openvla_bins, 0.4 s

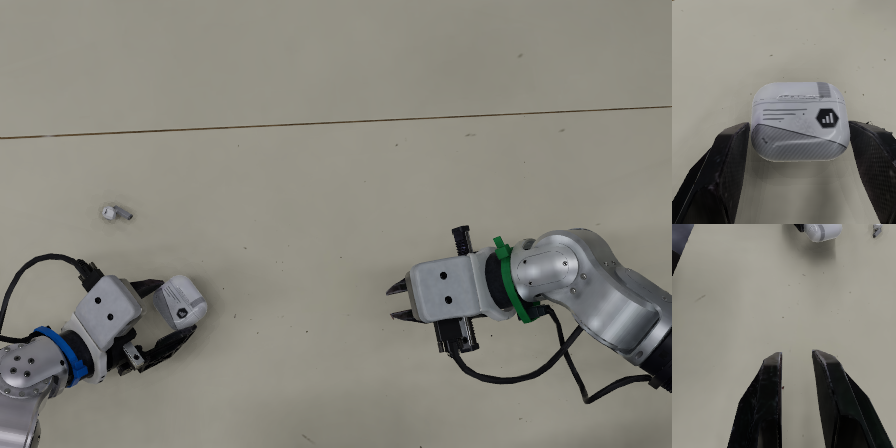R 60 74 816, -74 24 63, -21 -97 12, 14. L -171 88 905, 68 -32 66, 61 75 -26, 54. Camera 940, 0 -28 -96

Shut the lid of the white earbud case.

128 128 128 128 128 128 43 123 130 139 126 124 127 39
